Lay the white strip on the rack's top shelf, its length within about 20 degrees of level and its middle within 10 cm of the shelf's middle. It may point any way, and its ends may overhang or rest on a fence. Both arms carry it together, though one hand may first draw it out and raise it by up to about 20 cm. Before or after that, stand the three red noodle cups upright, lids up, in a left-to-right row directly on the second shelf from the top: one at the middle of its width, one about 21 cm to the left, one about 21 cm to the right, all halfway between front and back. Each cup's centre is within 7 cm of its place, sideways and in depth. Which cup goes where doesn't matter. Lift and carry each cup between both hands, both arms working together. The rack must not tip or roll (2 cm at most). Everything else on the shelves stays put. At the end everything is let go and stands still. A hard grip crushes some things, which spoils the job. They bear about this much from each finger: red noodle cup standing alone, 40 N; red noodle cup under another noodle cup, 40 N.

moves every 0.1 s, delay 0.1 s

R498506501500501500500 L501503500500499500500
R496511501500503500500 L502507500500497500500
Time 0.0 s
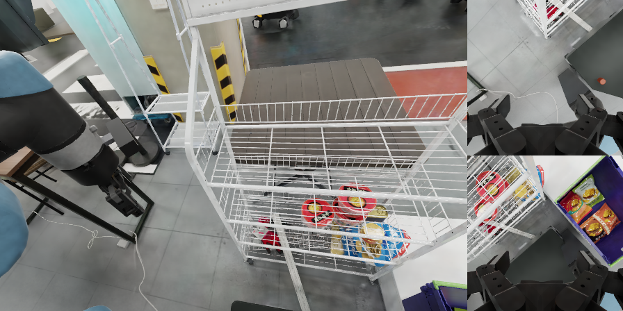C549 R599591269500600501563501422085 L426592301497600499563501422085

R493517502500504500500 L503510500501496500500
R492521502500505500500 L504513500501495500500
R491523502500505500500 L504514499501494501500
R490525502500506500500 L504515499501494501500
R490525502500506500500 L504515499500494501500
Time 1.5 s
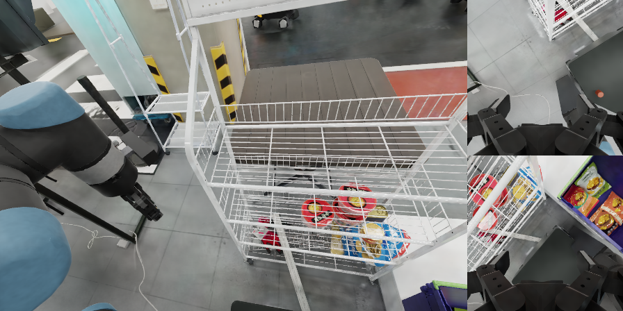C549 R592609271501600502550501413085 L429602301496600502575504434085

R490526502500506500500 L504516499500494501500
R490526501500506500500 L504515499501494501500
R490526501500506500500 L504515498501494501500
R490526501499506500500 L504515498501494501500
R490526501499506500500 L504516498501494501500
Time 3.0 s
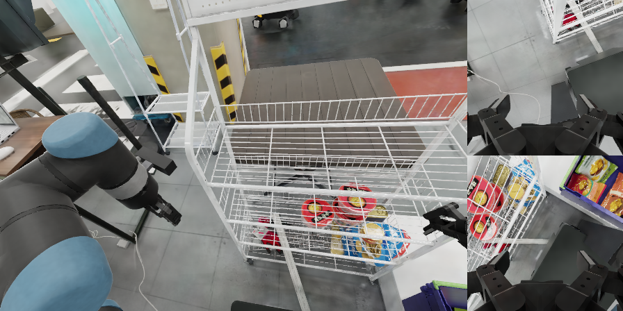C549 R584629274502600503533502406085 L433614301495600503586506450085

R491526501500505500500 L504515498500495501500
R490526501500505500500 L504515498500495501500
R490526501499506500500 L504516498500495501500
R490526501499506500500 L504516499501494501500
R490527501499506500500 L504516499501494501500
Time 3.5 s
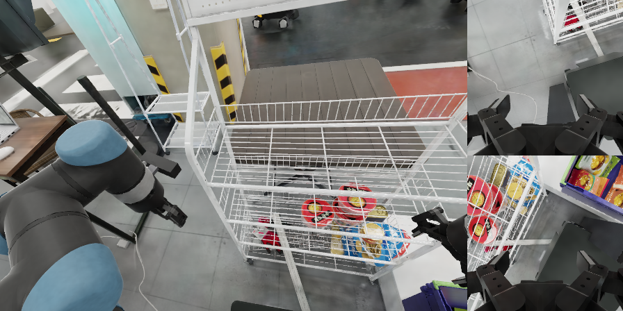C549 R581636275503600504528503404085 L435618301494600504589507455085

R490527501500506500500 L504516499501494501500
R490527501500506500500 L504516499501494501500
R490526500500506500500 L504516499501494501500
R490526500500506500500 L504516499500494501500
R490526500499505500500 L504516498500494501500
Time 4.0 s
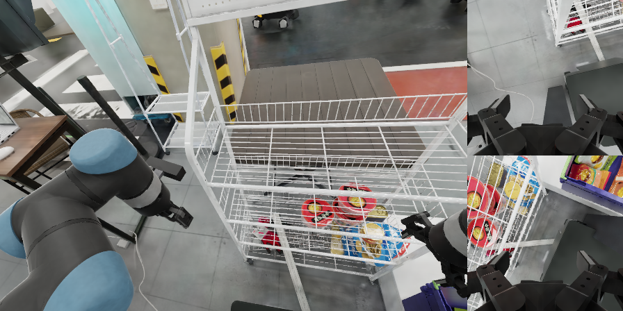C549 R579643276503600504522504402085 L436622301494600505592508460085

R490527500499505500500 L504516498500494501500
R490527500499505500500 L504516498501494501500
R490527500499506500500 L504516499501494501500
R490527500500506500500 L504517499501494501500
R491527500500506500500 L503517499501494501500
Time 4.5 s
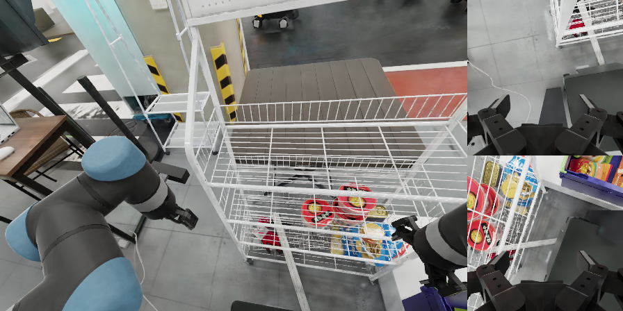C549 R576650277503600504516504401085 L437626300493600505594508466085

R491527500500506500500 L503517499500494501500
R493522499500504500500 L502514499500496501500
R492522499499504500500 L503514499500496501500
R492522499499504500500 L503514499500496501500
R491524499499505500500 L503515498500495501500
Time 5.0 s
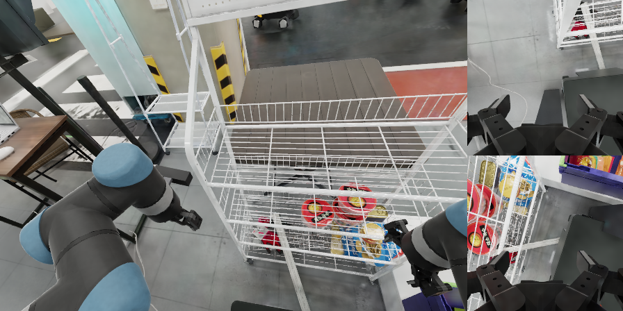C549 R574656277504600505511505401085 L438630300492600506596509472085

R491525500500506500500 L504516498500495501500
R490526500500506500500 L504516498501494501500
R490526500500506500500 L504517498501494501500
R490527499500506500500 L504517499501494501500
R491526499500506499500 L503517499501494501500
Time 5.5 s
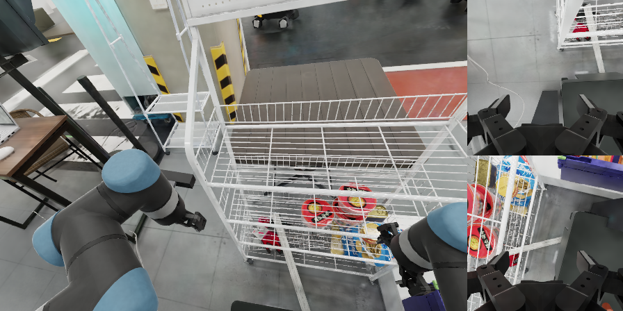C549 R571662278504600505505505400085 L440633300492599506597509477085

R491526499500506499500 L503517499500494501500
R491526499499506499500 L503517498500494501500
R490526499499505500500 L503517498500494501500
R490527499499505500500 L503517498501494501500
R490527499500505500500 L503517498501494501500
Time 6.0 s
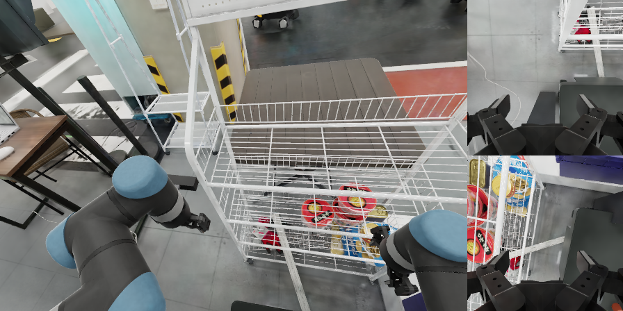C549 R568669279505600506499506400085 L441637300491599507598510484085

R490527499500506500500 L504517498501494501500
R490527499500506500500 L504517498501495501500
R490527499500506500500 L504517498500495501500
R493521498500505500500 L502514499500496501500
R493521498500505500495 L502514499500496501495
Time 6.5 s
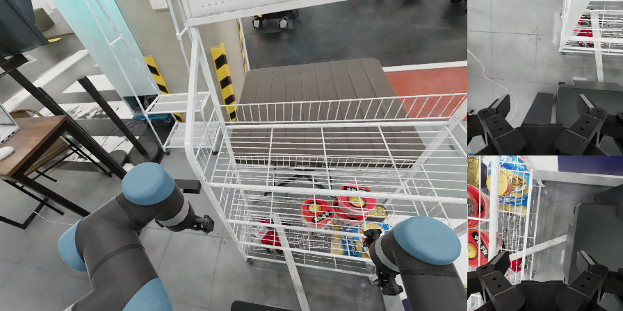C549 R566676280505600506494507400085 L442641300491599507599510490085

R493522498500505499495 L502514499500495501495
R492523498499505499495 L502515498500495501495
R491525498499505499490 L503516498501494501490
R491526498499505500500 L503516498501494501500
R491526498500506500500 L503517498501494501500
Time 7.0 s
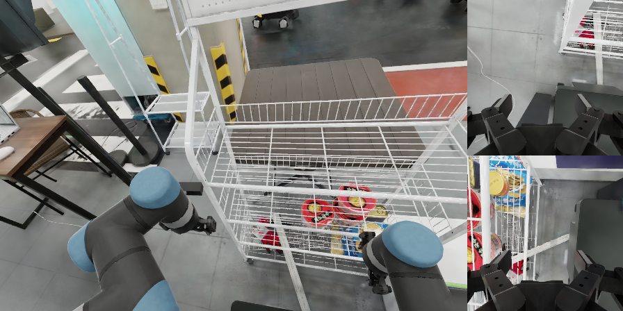C549 R564682280506600507488507401080 L443645300490599507599510495080

R491526498500506500500 L503517498501494501500
R490526498500506500505 L503517498501494502504
R490526498500506499505 L503517498500494502505
R490526498500506499505 L503517498500494501505
R491526498500506499500 L503517498500494501505
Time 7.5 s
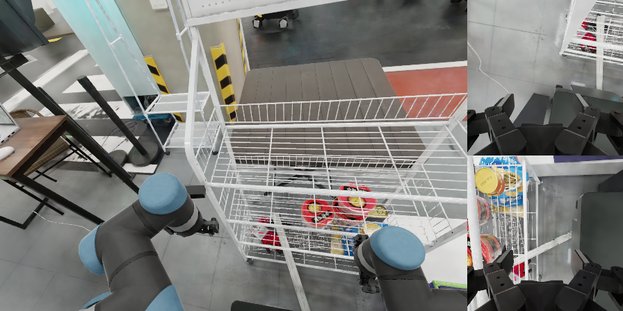C549 R561689281507600507482508402077 L444649300489599508599511501076

R491527498500506500500 L503517498501494501500
R491527498500506500500 L503517498501494501500
R491527498500506500500 L503517498501494501500
R491526498500506500500 L503517498501494501500
R491526498500506499500 L502517498501494501500
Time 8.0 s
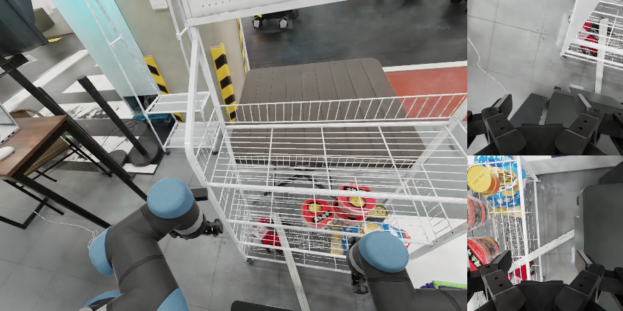C549 R558696282507599508476509403080 L446653300488599508599511508080

R491526498500505499500 L502517498501494501500
R491526497500505499500 L502516498500494501500
R491526497500506500500 L502516498500494501500
R491526497500506500500 L502517498500494501500
R491526497500506500500 L502517498501494501500
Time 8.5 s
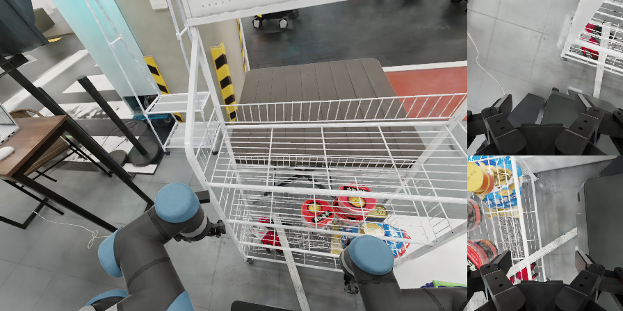C549 R555703282508599508471510405080 L447657299488599509598511514080

R491526498500506500500 L503517498501494501500
R491526498500506499500 L503517498501494501500
R491525498500506499500 L503517498501494501500
R493520498500505499500 L502514498500495501500
R493520499500505499500 L501514498500495501500
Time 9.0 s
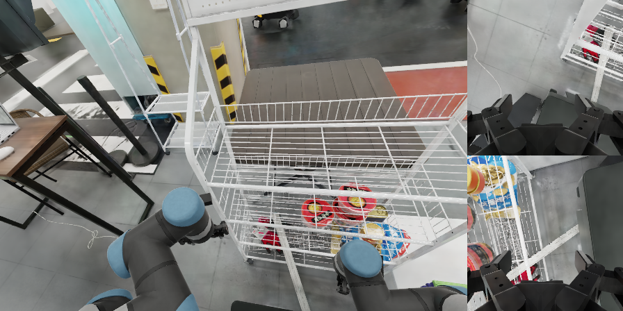C549 R553710282509599508465511407080 L448661299487599509597511521080

R493521499500505500500 L501514498500495501500
R492522500500505500500 L501515498501495501500
R492523500500505500500 L502516498501494501500
R492524500500506500500 L502517498501494501500
R492524500500506499500 L502517498501494501500
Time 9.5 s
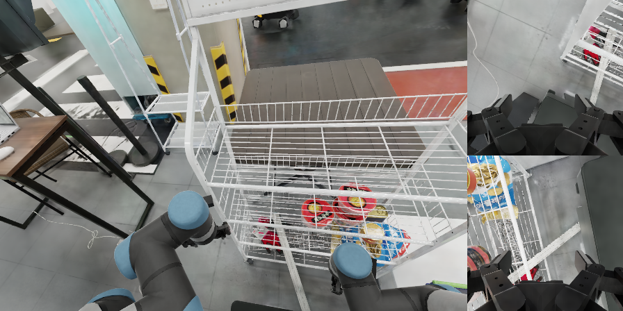C549 R551716283510599508460512409080 L449664299486599509596511526080

R491525500500506499500 L502517498501494501500
R491525500501506499500 L502517498501494501500
R493520500500505500500 L501514498500495501500
R493520500500505500500 L501514498500495501500
R493520500500505500500 L501514498500495501500
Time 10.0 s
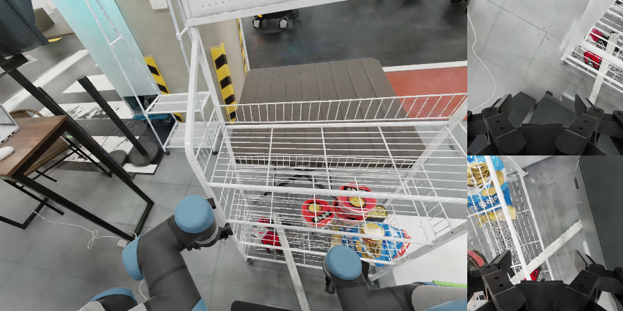C549 R548723283511599508455512412080 L450668299485598510594511532080

R493522500500505500500 L501514498500495501500
R492523500501505499500 L501515498500494501500
R492524500501506499500 L501516498501494501500
R492525500501506499500 L502516498501494501500
R492525500501506500500 L502517498501494501500
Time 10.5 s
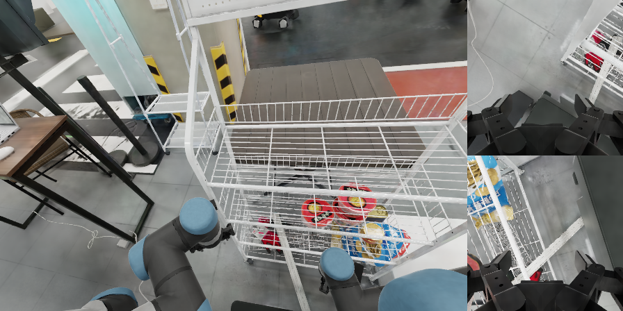C549 R546729284511599509450513414080 L451672299485598509592511538080

R492525500500506500500 L502517498501494501500
R493519499500505500500 L501513498500495501500
R493519499500505500500 L501513498500495501500
R493520499500505499500 L500513498500495501500
R493522500500505499500 L501515498500495501500
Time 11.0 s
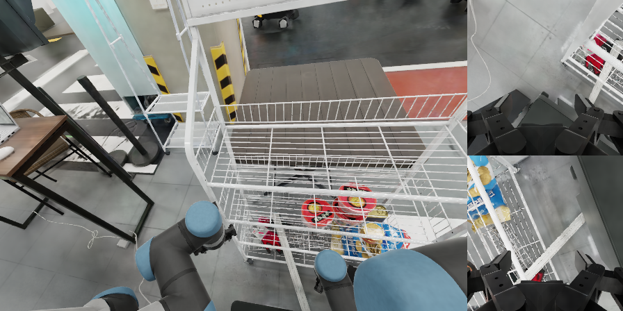C549 R544735284512599509445514418080 L452676299484598509590510543080

R493523500500505499500 L501516497501494501500
R492524500500506500500 L501516497501494501500
R492525500501506500500 L501516497501494501500
R492525500501506500500 L501516498501494501500
R492525500501506500500 L501516498500494501500
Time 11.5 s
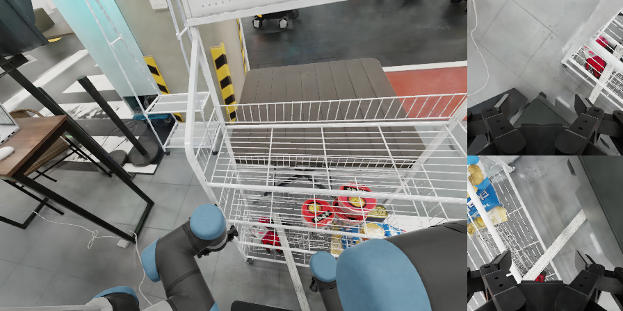C549 R541741285513599509441515421080 L453679299483598509587510549080

R492525499500506500500 L501516498500493501500
R492525499500506500500 L501516498500493501500
R492525499500506499500 L501516498500493501500
R492525500500506499500 L501516498501493501500
R492525500500506499500 L501516498501494501500
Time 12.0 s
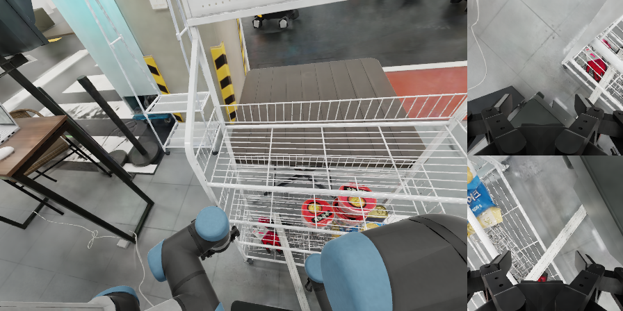C549 R539748285513599509436515425080 L454683299482598509583510555080

R492525500500506500500 L501516497501494501500
R493525500501506500500 L501517497501494501500
R493525499501506500500 L501517498500493500500
R495519499500505500500 L500513498500495500500
R495520499500505500500 L500513498500495500500
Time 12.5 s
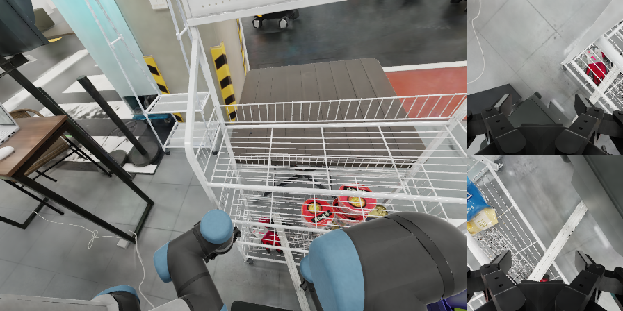C549 R536755286514599509431516429080 L455687299482598509579509560080

R494520499500505500500 L500513498500495501500
R494522499500506500500 L500514498501494501500
R493524500500506500500 L500515498501493501500
R493525500500507500500 L501516497501493501500
R493525500499507501500 L501516497501493501500
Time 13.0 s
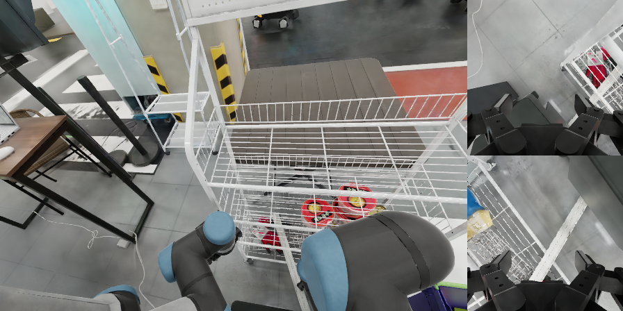C549 R535761287514599509427516433080 L455691299482598509575508565080

R494525500499507501500 L501517497501493501500
R494525499499506501500 L501516498501493501500
R494525499499506501495 L500517498501493501495
R494526499499506501495 L500516498501493501495
R493526499499507501495 L500517498501493501495
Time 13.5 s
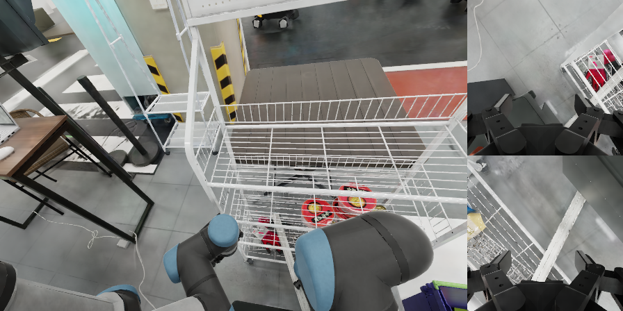C549 R533768287514599508423515439080 L456695299481598509570508571080

R493526500499507501490 L501516497501493500490
R493526500499507501500 L501517497501493500500
R494526500499507502500 L501516497501493500500
R494526499499507502500 L501517497501493501500
R494526499499507502505 L501516497500493501504
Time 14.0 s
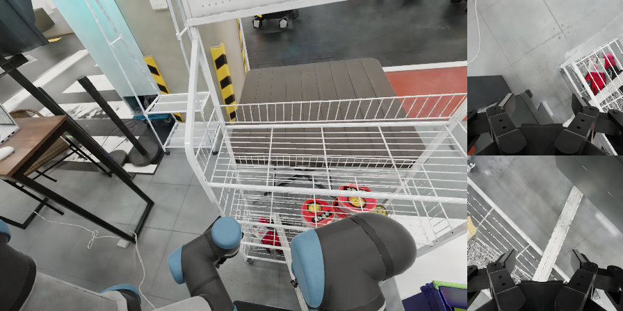C549 R531775288513599506418514444070 L457699298481598509565506576071

R495521499499506501506 L500514497500494501505
R495521499499506501505 L500514497500494501505
R495522499499506501505 L500514498501494501505
R495523499499506502500 L501514498501494501500
R495525499499506502500 L501515498501493500500
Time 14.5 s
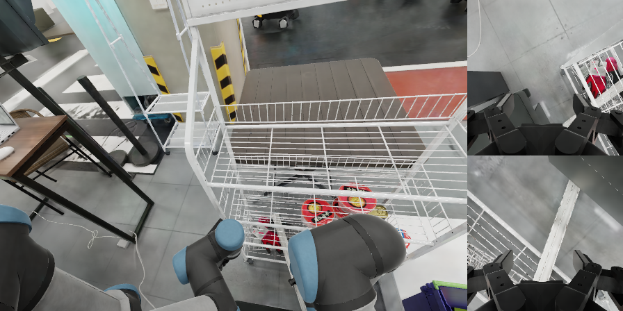C549 R529782289512599505415513450075 L458703298480598508560506580075

R495526499498507502500 L501516498501493500500
R495526499498507502500 L501516497501493500500
R495526500498507502500 L501516497501493501500
R495526500498507502500 L501516497501493501500
R496521499499506502500 L500513497501494501500
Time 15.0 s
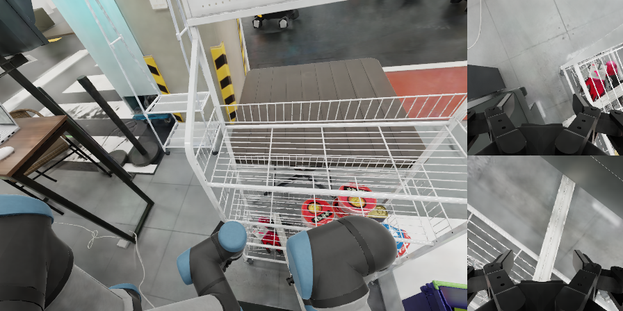C549 R527789290510599504411511456075 L459707298480598508554504584075

R496521499499506502500 L500513497501494501500
R496522499499506502500 L501514498501494501500
R496523499498506502500 L501515498501494501500
R496525500498507502500 L501515498501493501500
R496526500498507502500 L501516498501493500500
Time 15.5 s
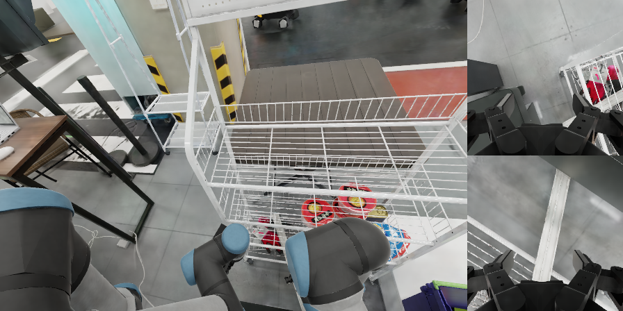C549 R526795291508600503408508461075 L460711298479597508548504588075

R496526500498507503500 L502515498501493500500
R496525500498507503500 L502515498501493500500
R497524499498507502500 L502514498501493500500
R498520499499506502500 L501512498501495501500
R498518499499505502500 L501511498501495501500
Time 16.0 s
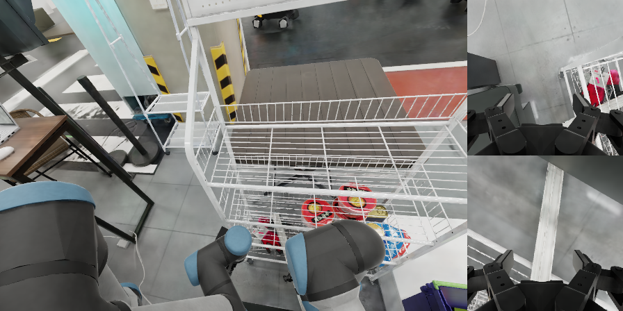C549 R524802292505600501406505467075 L460715298478597507541502591075

R498517498499505502500 L501510498501496501500
R498516499499505502500 L501510498501496501500
R498516499498504501500 L501510498501496500500
R499515499498504501500 L501509498501496500500
R499514498498504501500 L501508498500496500500
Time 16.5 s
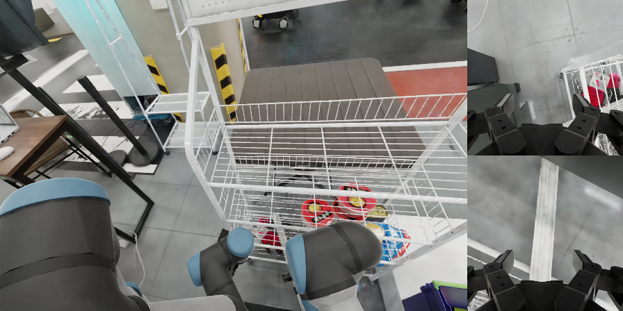C549 R523806292504600501404504472075 L461718297478597508537501593075

R499513498499503501500 L501508498500497500500
R499512498499503501500 L500507498500497501500
R499511498499503501500 L500507499
R500510498499503501500 L500506499500498501500
R500509498499503501500 L500506499500498501500
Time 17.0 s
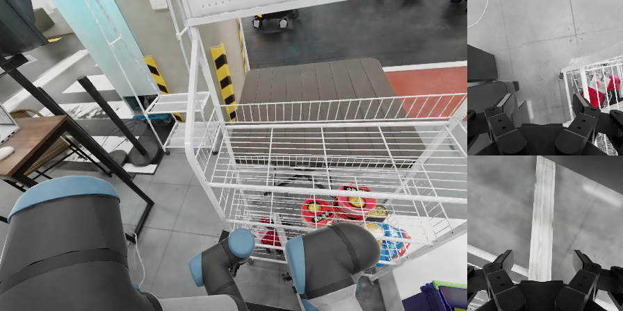C549 R523809293502600500403502475075 L461720297478597507534501594075

R500508497 L500505499
R500508497 L500505498500498500500
R500507497 L500504498
R500507497499502501500 L500504498
R500507497 L499504498500498500500
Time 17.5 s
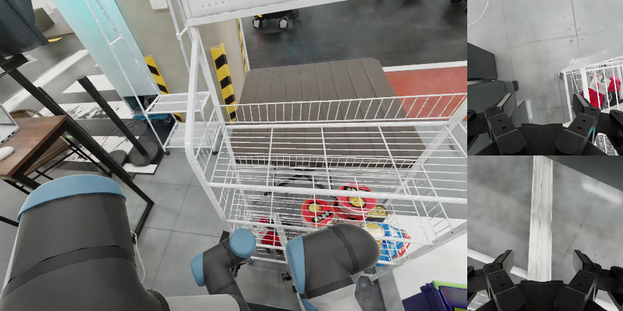C549 R522811293502600500403502477075 L462721297478597507532501595075

R500506497 L499504498
R500506497 L499504498
R501506497 L499504498
R501506497499502500500 L499504498500499501500
R501506497 L499504498
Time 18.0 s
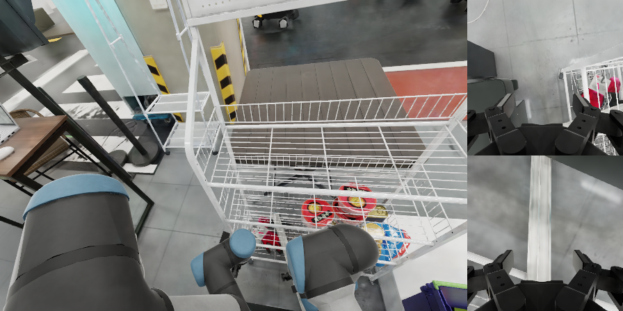C549 R522813293501600500402501478075 L462722297478597507530500595075

R500506497 L499504499
R500506497 L499504499500499501500
R500506497 L499503499
R500505497 L499503499
R501504496 L499502499
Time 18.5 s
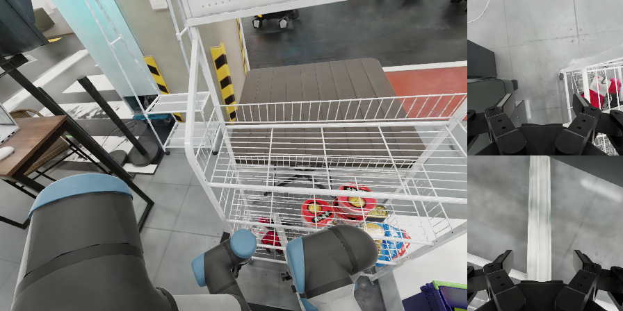C549 R522814293501600499402501480075 L462722297477597507529500596075

R501503496 L499502499
R501502496
R501502496
R500502497
R500501498
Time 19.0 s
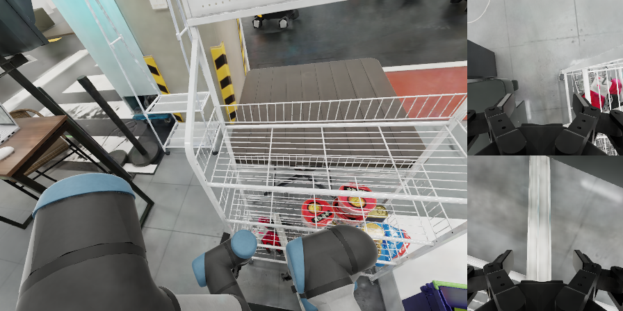C549 R522814293501600499402501480075 L462723297477597507529500596075

hold
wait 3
R501505501
R503511501
R504517502
R505521503
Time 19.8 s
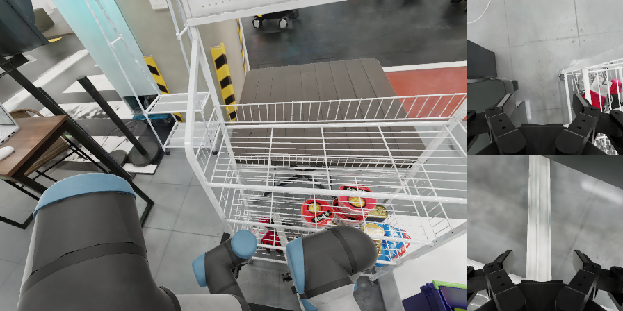C549 R522816292501600498402501480075 L462723297477597507529500596075

R506523504500499501500
R506523504
R505523504
R504523504
R502518504
